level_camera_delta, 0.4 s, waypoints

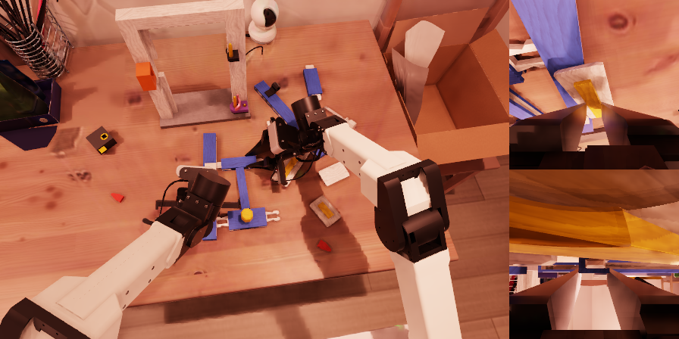R -5 731 348, -85 53 -9, 10 0 -99, 28. L -124 715 252, -13 80 58, -99 -15 -2, 18. Camera 752, 0 91 40, 100 0 0

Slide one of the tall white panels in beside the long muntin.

R487507481496495501472 L533495510505511489485
